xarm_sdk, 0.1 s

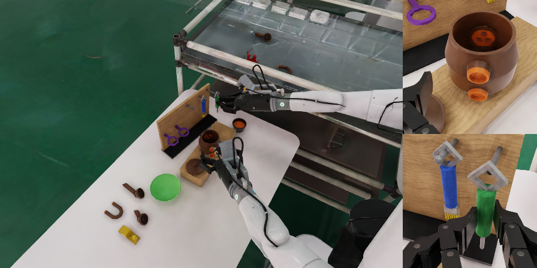R 587 -136 144, 88 25 -40, 27 -96 0, 16. L 458 44 126, 77 -48 -42, -53 -85 0, 96. Camera 135 486 928, 40 -46 -79, -75 -66 0
right.set_servo_cartesian([586.9, -135.7, 143.5, 179.4, -66.2, 16.4])
right.set_gripper_position(137)
left.set_servo_cartesian([457.9, 43.8, 125.6, 179.9, -65.1, -31.9])
left.set_gripper_position(841)

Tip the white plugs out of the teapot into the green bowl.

right.set_servo_cartesian([587.0, -135.8, 143.5, 179.3, -66.2, 16.5])
right.set_gripper_position(90)
left.set_servo_cartesian([454.7, 40.8, 117.1, 178.4, -65.6, -26.3])
left.set_gripper_position(850)
